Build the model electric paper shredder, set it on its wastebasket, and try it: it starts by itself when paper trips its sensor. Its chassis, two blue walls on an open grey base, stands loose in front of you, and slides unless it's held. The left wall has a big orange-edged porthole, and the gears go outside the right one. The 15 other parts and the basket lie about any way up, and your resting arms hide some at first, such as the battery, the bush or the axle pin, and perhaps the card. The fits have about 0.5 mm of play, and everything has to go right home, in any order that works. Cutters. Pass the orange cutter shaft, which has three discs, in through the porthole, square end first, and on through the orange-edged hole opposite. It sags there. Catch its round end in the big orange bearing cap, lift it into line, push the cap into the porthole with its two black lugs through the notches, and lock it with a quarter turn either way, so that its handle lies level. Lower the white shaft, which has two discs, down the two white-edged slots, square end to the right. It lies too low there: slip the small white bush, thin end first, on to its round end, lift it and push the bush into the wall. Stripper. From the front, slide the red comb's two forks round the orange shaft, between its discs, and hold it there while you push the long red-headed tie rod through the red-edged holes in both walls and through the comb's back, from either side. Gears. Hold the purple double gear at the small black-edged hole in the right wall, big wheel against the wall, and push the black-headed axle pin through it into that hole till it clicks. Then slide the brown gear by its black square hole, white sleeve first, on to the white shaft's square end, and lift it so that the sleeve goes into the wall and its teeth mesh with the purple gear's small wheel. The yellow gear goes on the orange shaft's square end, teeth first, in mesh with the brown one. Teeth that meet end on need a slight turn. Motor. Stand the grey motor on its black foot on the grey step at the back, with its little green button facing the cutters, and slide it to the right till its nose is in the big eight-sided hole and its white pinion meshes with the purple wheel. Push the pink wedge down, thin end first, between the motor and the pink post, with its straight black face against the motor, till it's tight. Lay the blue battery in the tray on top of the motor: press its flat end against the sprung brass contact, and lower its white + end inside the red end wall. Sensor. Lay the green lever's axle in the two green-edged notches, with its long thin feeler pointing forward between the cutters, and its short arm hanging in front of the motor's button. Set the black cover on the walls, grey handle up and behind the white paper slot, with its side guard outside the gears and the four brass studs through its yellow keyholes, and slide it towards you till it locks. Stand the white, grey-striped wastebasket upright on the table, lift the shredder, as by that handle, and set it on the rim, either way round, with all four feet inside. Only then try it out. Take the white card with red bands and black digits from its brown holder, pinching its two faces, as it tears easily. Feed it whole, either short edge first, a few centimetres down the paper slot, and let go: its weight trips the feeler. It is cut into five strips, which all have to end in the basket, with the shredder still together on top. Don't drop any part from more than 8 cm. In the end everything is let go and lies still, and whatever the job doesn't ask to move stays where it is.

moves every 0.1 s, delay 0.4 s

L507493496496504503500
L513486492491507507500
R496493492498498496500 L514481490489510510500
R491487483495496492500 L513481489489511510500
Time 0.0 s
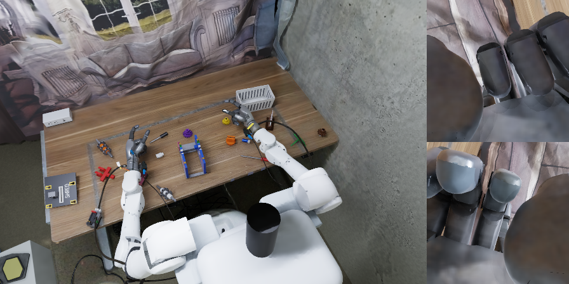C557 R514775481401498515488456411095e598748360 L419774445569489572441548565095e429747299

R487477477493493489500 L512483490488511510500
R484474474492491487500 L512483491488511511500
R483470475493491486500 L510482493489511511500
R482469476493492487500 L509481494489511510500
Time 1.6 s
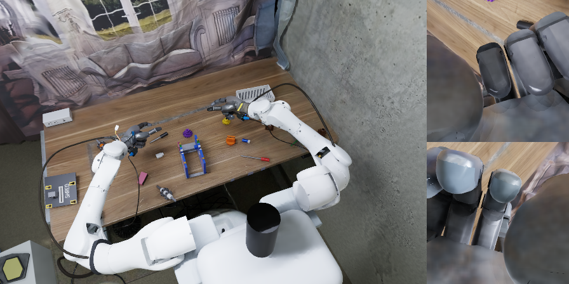C557 R497751458413545481483435426095e609726381 L434760436584548525448560561095e404718302

R487477492497495491500 L507488499493506506500
R491478496497496490500 L509484501494507506500
R489481487493494487500 L511487497490510508500
R492481489494492484500 L514483497489511509500
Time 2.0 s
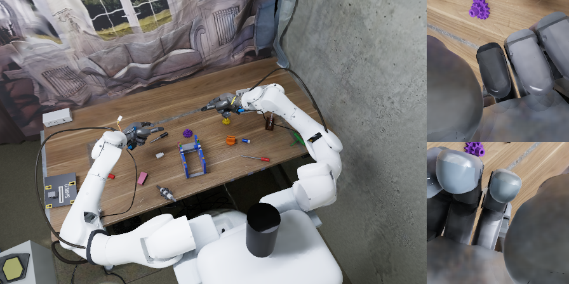C557 R490742450422553467481430431095e601715393 L436758433581558508449563558095e402712309

R498486494495493484500 L513479499489511510500
R506502492493493484500 L514479498489511510500
R512512493493492484500 L515479497489511509500
R516518497494495487500 L513482498492508507500
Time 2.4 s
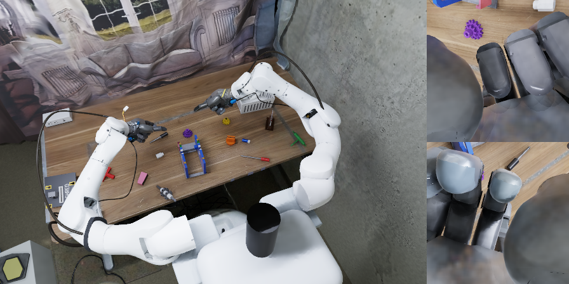C557 R485734444434561456477428435095e594693404 L440754431574566491449566555095e402704320

R514516497496497492500 L510486500495505505500
R512515499497498495500e498482498 L507490499497504504500
R508511498498498496500e499481498 L505493499497503503500
R509509501499499496500 L504495499497502502500
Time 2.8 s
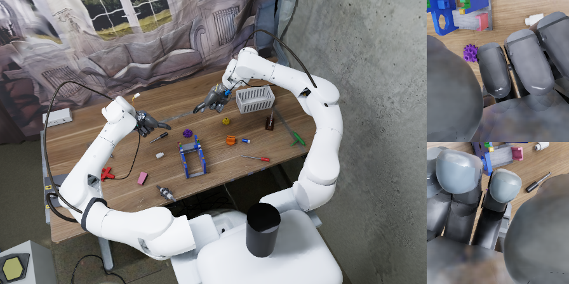C557 R488736441451567444470427439095e587673408 L445748429564571470448568552095e403694331

R507507500499499497500 L504496499498502502500
R505507499499499498500 L503496499e501487504
R504506499499499498500e497484498 L503497498498502501500e501485504
R504506499499499498500e495481497 L500496499498502503500
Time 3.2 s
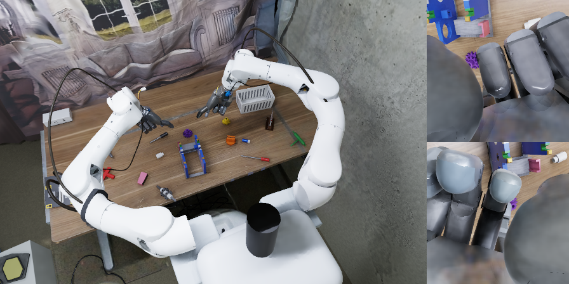C557 R491741440457568440467426441095e585667407 L447745428559572465448568551095e405688336

R506505502500499497500 L500496500
R505503502 L502498500
hold
hold
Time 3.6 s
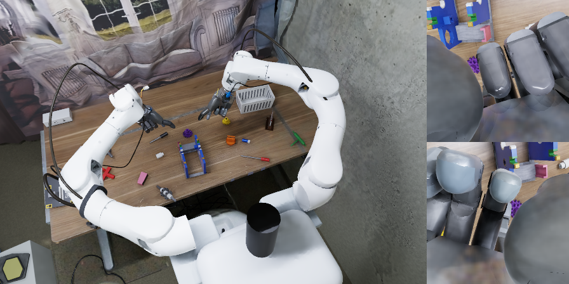C557 R492743439460567438466426442095e584665407 L448744428557572461448568551095e405685337

hold
hold
R509507502499499503500 L491506494502502497500
R519513504499498507500 L481511489504503494500
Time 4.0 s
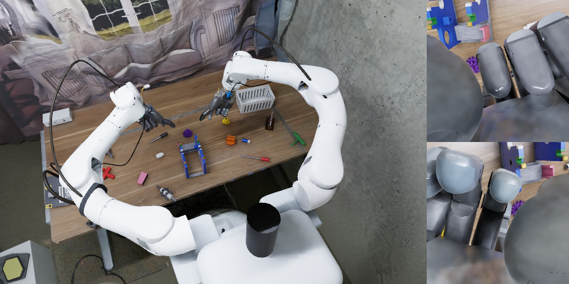C557 R494744440461568438465427442095e586663406 L448744428556573461447568551095e405684336

R530521505498498511500 L469517485506504491500
R532524502497496513500 L465520483508505488500
R524520499497497509500 L472516486505502491500
R522519498496497511500 L470518486505502491500
R524519501496495515500 L472516486509506488500
R533525504496496516500 L462521483510505487500
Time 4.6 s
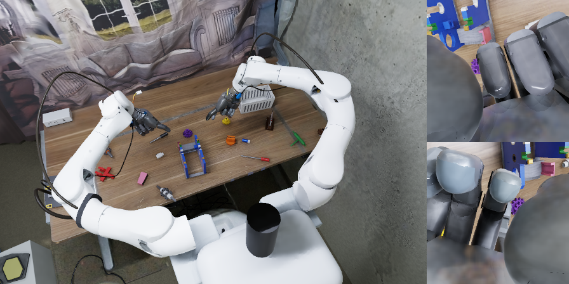C557 R503749443454561436479422441095e598668403 L442747424561569462462569562095e401688327

R532526503496496517500 L461524481509505486500
R521518501497498510500 L474518487505502492500
R520518503497499508500 L474518487503501493500
R517513502498497510500 L476514487505504492500
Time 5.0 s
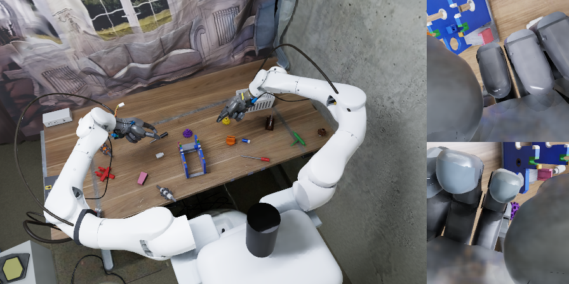C557 R512756444448549430498418443095e610675398 L432752418569563464478566572095e398694316

R523517505498498510500 L470519487505503492500
R517514503498499506500 L482514492503501495500
R515513503498499504500 L492507498
R513511503499499505500
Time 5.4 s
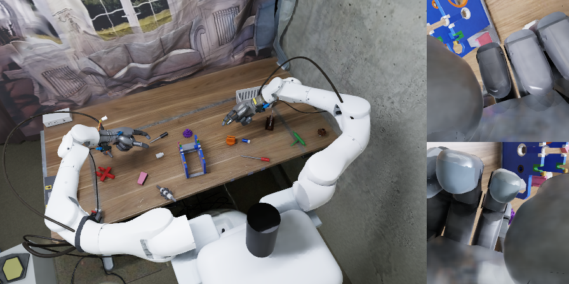C557 R519761444444538426515417446095e615683394 L422758413574557464491561578095e398699314

R514511503499499505500
R512510502499500504500
R509508502499500503500
R507506502499500502500
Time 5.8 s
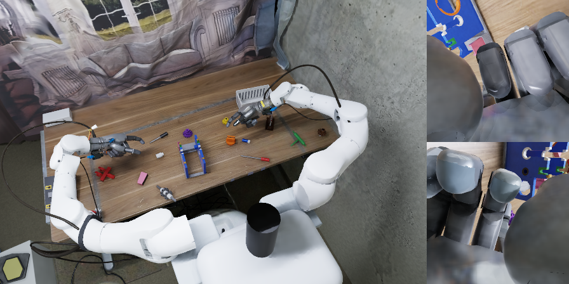C557 R525765446443532424523418448095e615688394 L417762411576554465494560580095e400703315

R506505502499499502500
R506504502500499503500
R507505502
R506505501499500502500 Le499494502
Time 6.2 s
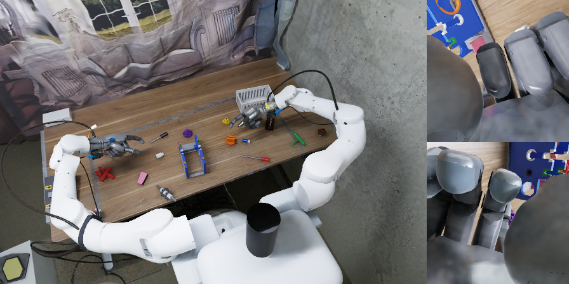C557 R529769446443529423527418449095e614691394 L417762411576554465494560580095e400703316

R502502500 Le499494502
L498501499
hold
hold
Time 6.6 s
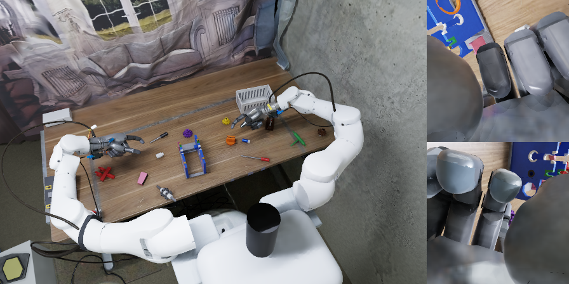C557 R531770447443526422530419450095e613693394 L418761411577554465495560580095e400702316

hold
hold
hold
hold
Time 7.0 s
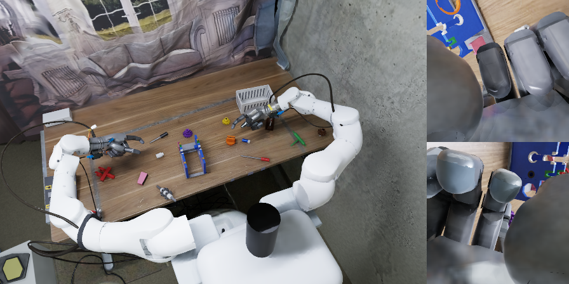C557 R531770447443526422531419450095e613694395 L417762411576555465494560580095e399701316

R489497501502497498500 L510498506498502501500
R477493501503494496500 L520496512497503503500
R468489502505491495500 L531493518495505505500
R469488502506489495500 L535492520494506506500
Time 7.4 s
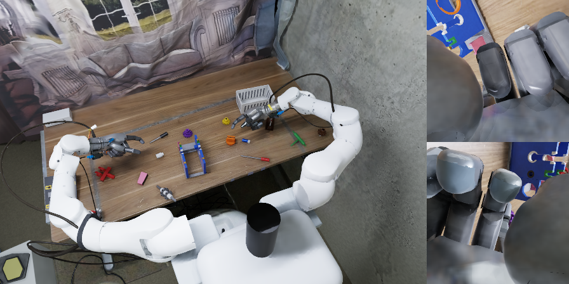C557 R531770447443526422531419450095e612694395 L417762411576554465494560580095e399701316

R474489503505491496500 L532491518494506505500
R476490504505491495500 L532490518494506505500
R478492503505491494500 L532492519494506505500
R478491503505491495500 L533491519496506504500
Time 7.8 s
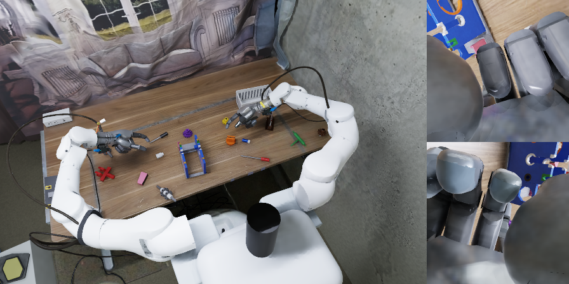C557 R521768446454534418532420450095e606692399 L426761416571556458493565575095e400699321

R486494503503494497500 L523493513497504503500
R487495503503496497500 L510497506
R487496502503496497500 L502499502
R485494501502496498500 Le499492501
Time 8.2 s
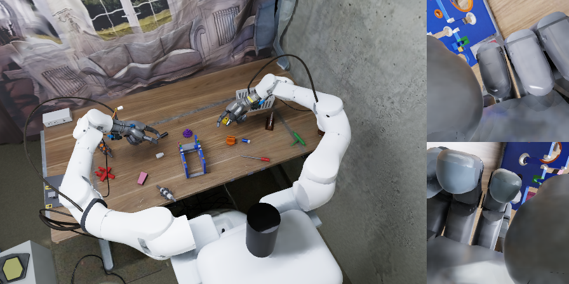C557 R512765447468542415533421449095e598689404 L437758422564557448494571570095e403697330

R488496502502497498500 Le498491500
R491497503502497498500 L497501500
R493497502501498498500
R493497502501498498500
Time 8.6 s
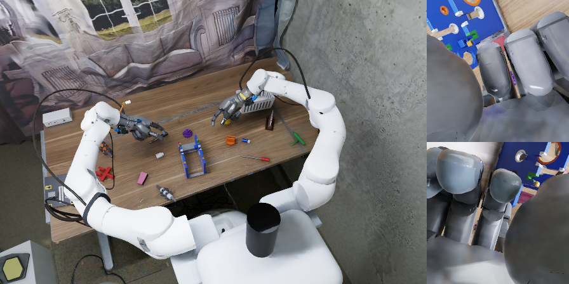C557 R507763447474545414534421448095e592687406 L440757424563557446495572570095e405695334

R493497502502498498500
R493497501
R495498501501499499500
R498500501
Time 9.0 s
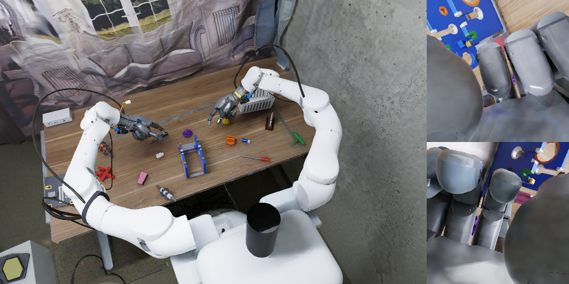C557 R503762447479547414534421448095e587687407 L440757424562557446494572569095e405694334

Le498495499
Le498495499
hold
hold
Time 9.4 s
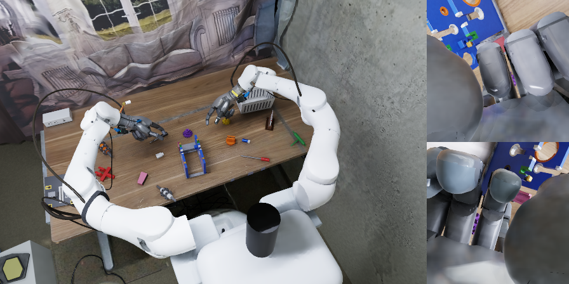C557 R501761447481548415534422448095e585686408 L440758424562557446494572569095e405693335

hold
hold
hold
hold
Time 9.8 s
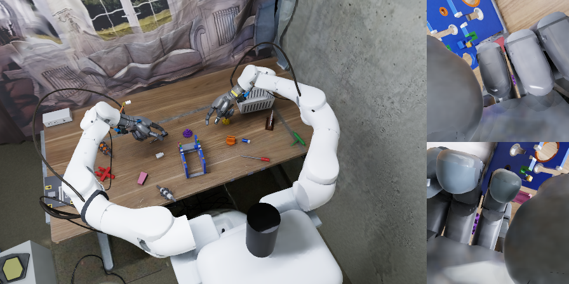C557 R501761447481549415534422448095e585686408 L440758424562557446494572569095e405693335

hold
L492503491502501502481
L485506483503503504481
L478509474504504506493
L476511472506505507500
